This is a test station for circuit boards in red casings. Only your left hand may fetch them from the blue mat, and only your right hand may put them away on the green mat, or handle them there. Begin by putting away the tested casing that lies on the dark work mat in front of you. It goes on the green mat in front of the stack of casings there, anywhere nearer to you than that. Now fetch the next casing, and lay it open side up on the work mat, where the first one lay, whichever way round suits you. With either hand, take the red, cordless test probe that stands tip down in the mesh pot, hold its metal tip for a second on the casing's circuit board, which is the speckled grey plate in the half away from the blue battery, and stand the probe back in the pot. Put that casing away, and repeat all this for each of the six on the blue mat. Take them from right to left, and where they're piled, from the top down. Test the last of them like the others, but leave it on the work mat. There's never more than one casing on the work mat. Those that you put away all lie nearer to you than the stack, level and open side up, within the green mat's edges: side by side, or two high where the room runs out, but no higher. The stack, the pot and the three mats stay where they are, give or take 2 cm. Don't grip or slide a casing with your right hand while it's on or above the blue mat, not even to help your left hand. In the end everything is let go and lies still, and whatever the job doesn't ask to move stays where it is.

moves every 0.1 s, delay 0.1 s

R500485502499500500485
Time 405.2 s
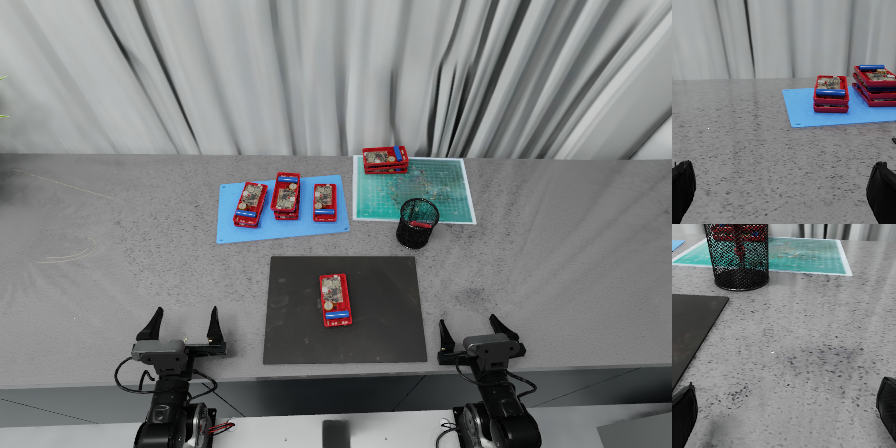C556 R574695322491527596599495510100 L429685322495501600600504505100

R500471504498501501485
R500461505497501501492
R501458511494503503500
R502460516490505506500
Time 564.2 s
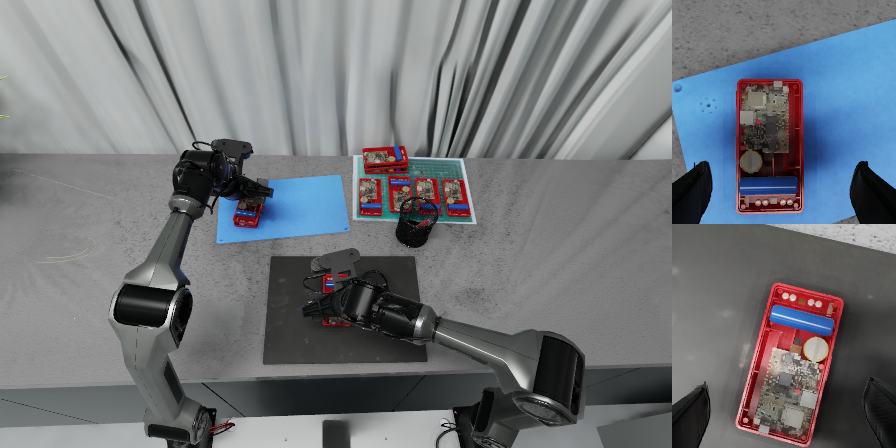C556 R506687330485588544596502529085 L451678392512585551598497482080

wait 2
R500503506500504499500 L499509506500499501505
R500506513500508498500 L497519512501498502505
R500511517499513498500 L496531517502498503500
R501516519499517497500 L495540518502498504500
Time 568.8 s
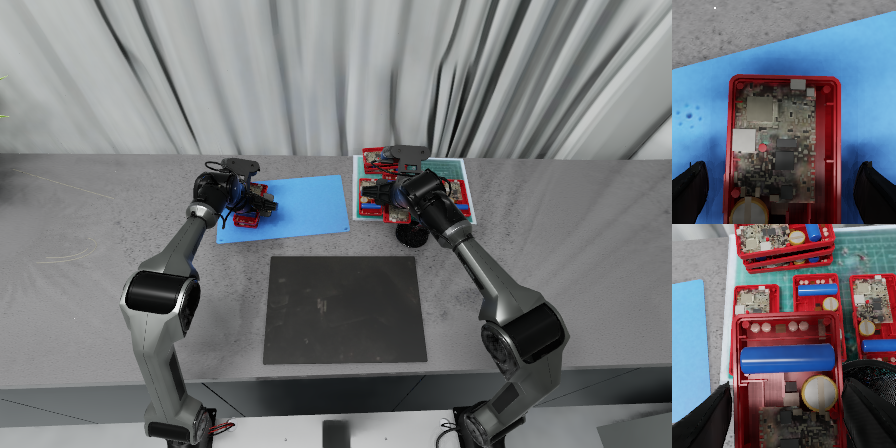C556 R540667388498575566600504498060 L450698398508584553599501484084

R514476534513498504490
R516475535512498504490
R521473539511498503490
R516474532511498503490
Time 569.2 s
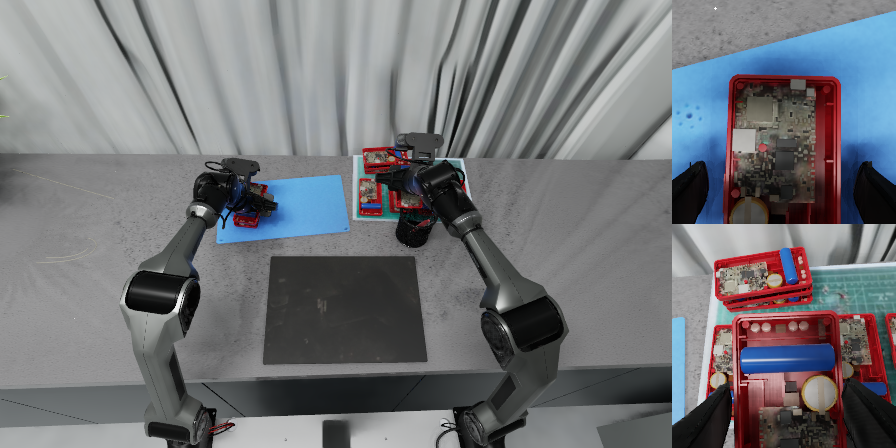C556 R546666396499572569600504498060 L450698398508584553599501484084

R516477532509498503490
R518479533508498504490
R523480537508498504490
R517482526507498504490
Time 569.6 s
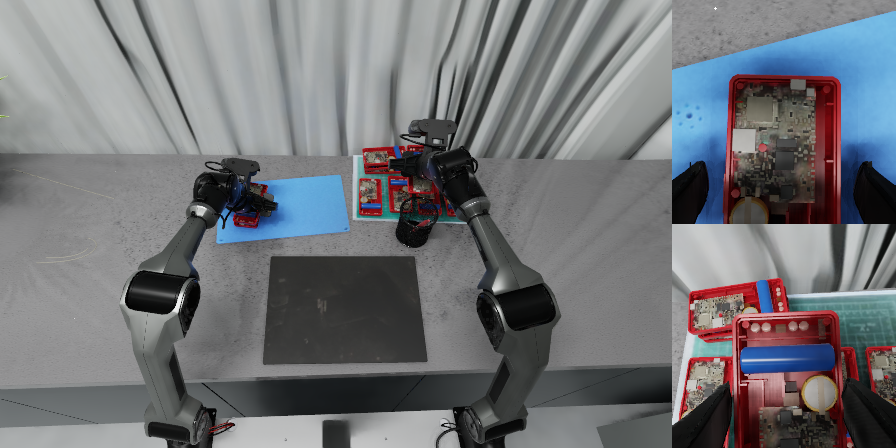C556 R554665406499571571600503498060 L450698398508584553599501484084

R516487525508498504490
R516491527509498505490
R518492531510498505490
R513500524509498505490
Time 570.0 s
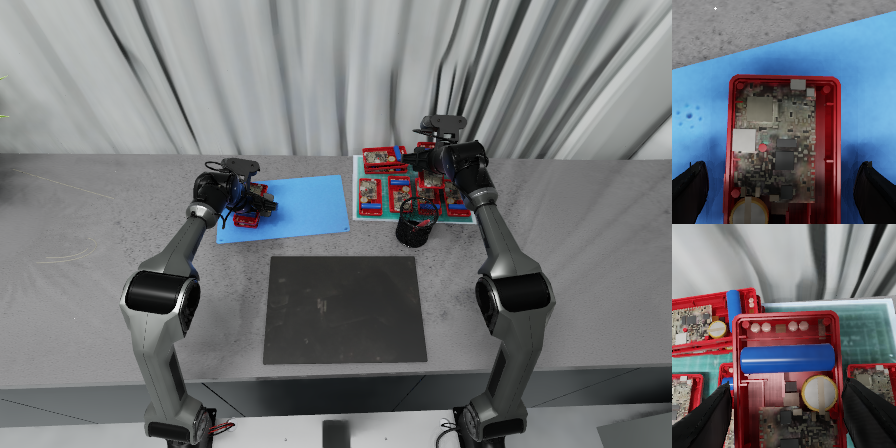C556 R562670412499572569600503499060 L450698398508584553599501484084

R506507516507499505490
R500513509506499505490
R497508507506499505490
R496508504499500504490
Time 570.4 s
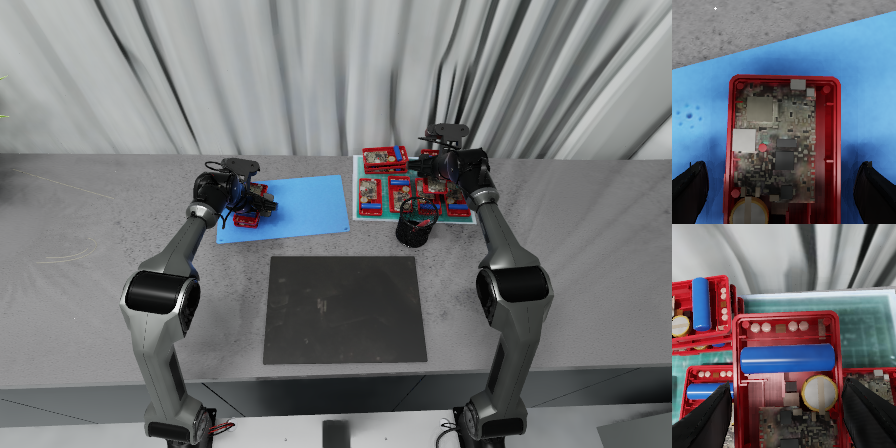C556 R565681415498575566600503499060 L450698398508584553599501484084

R494508501492500504490
R494506498488501503490
R493504496487500503490
R492499496491500503490
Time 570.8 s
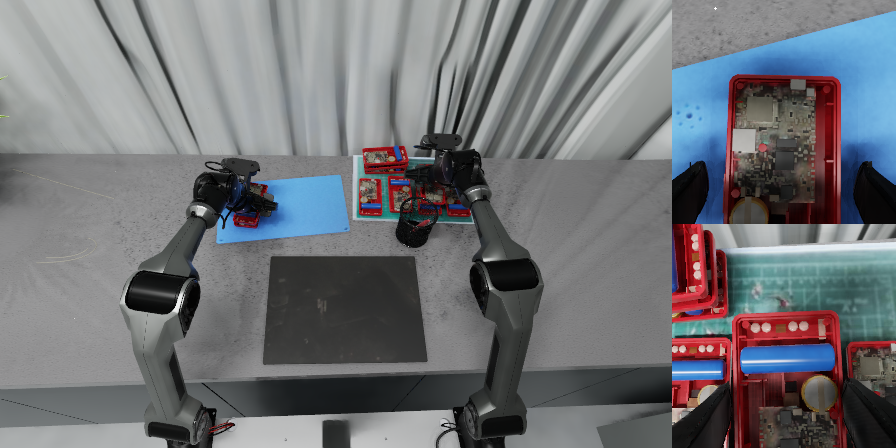C556 R566691413499585553600502499060 L450698398508584553599501484084

R491496497494500503490
R490491499498500504514
R490488500501500504513
R490484500503500504509
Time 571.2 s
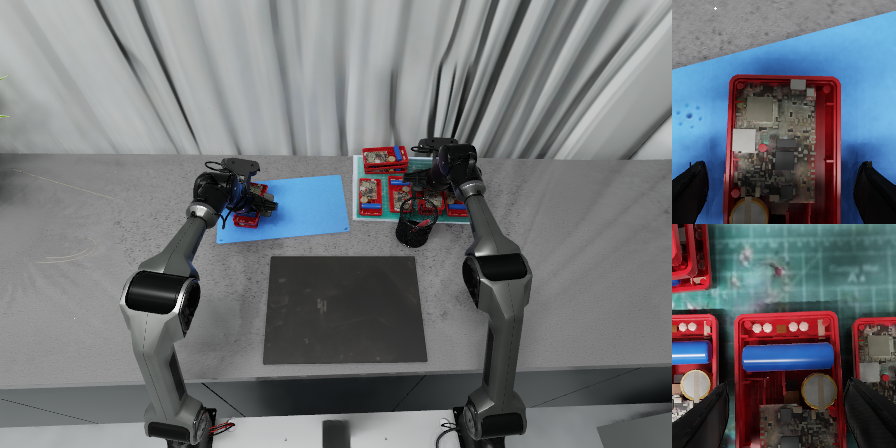C556 R566696411501591542600500498067 L450698398508584553599501484084

R491480501504499504500
R492468503510499505500
R492456505516499506500
R490446497517500506500
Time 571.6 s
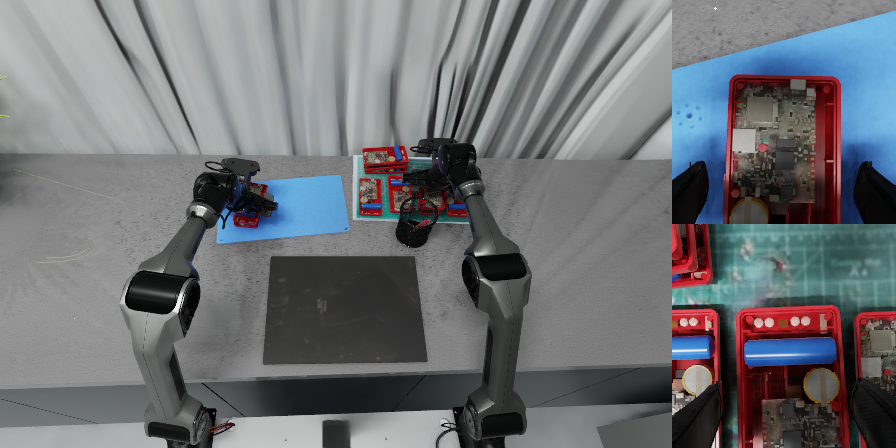C556 R566695411501591542600501498072 L450698398508584553599501484084

R487439490516500507500
R486442487512500507500
R484448480512499507500
R483454472513498506500
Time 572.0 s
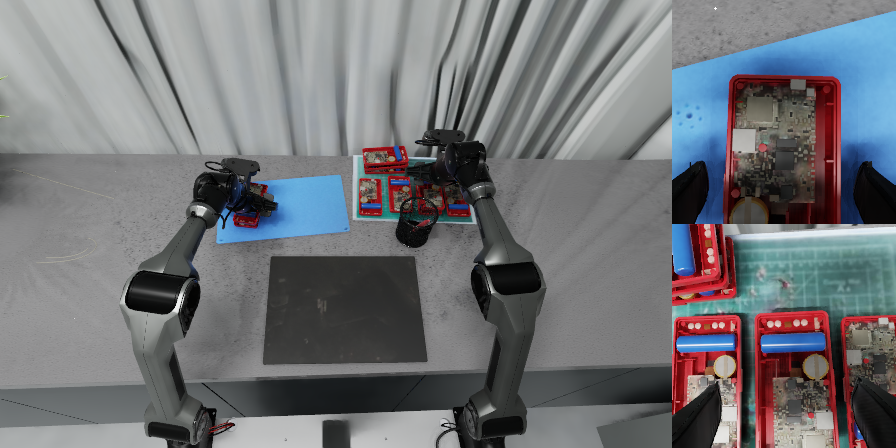C556 R565683408499586551600502498072 L450698398508584553599501484084

R484460472513498506500
R484459473516497505500
R484460472518497504500
R486463474518497503500
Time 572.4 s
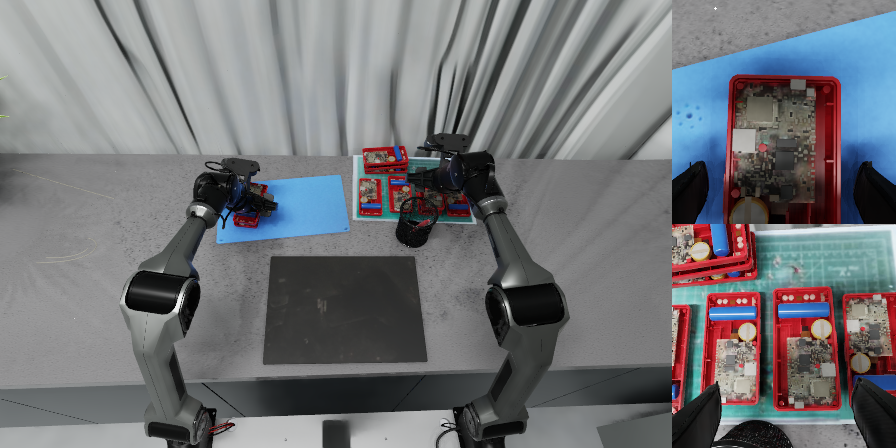C556 R562675397497582557600504500072 L450698398508584553599501484084

R485465472517497503460
R484468470515496503460
R484471470514496503474
R483475469513496503493
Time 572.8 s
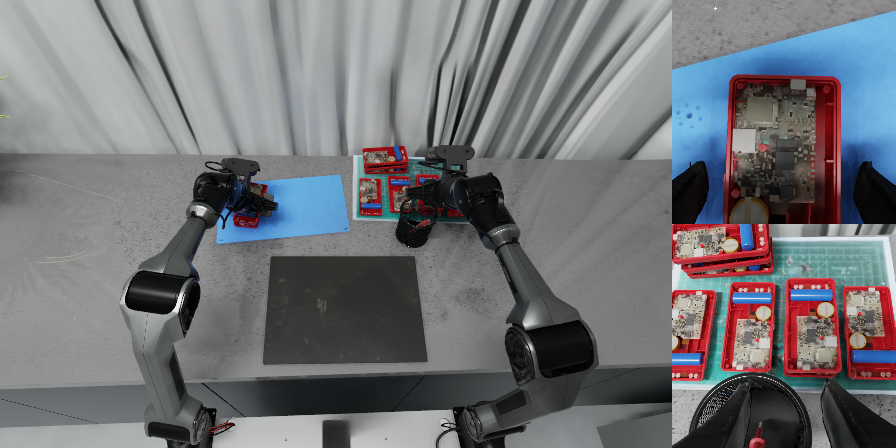C556 R559668385496576565600502504035 L450698398508584553599501484084

R483478469511497503500
R484481472510497503500
R487484481508497503500
R488488486508497503500
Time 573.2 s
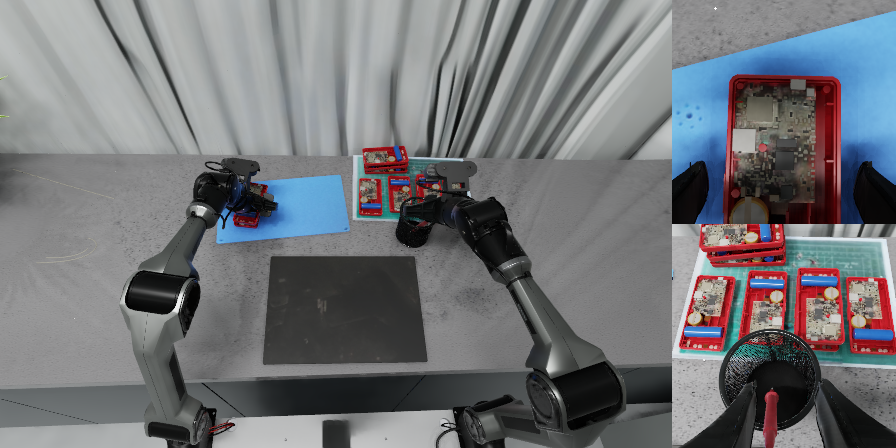C556 R557663373495571570600501507031 L450698398508584553599501484084

R488491489508497503500
R488493490508497503500
R488493493508497503500
R488493496507498503500
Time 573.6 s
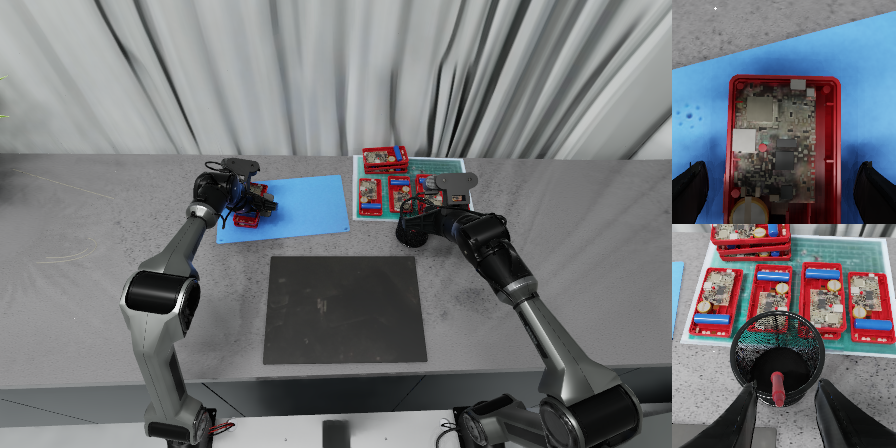C556 R555662367494569572600499508031 L450698398508584553599501484084

R489493499506498503500
R490495500506498504500
R490498501506497504500
R490501501507497503500
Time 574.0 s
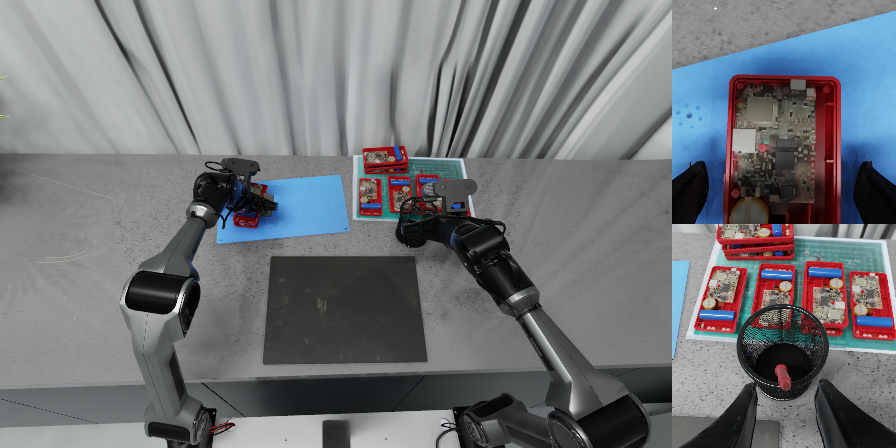C556 R555662364494567574600499509031 L450698398508584553599501484084

R490500503506497503500
R490497505506497503500
R490494506505497504500
R491494506505498504500
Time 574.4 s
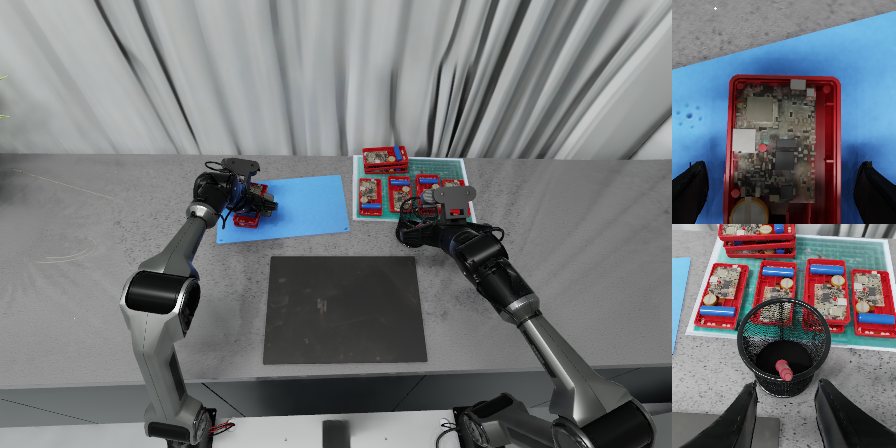C556 R554664363494566575600498509031 L450698398508584553599501484084

R491494506504498503500
R491495506504498503500
R491495506504497503500
R491495506504497503500
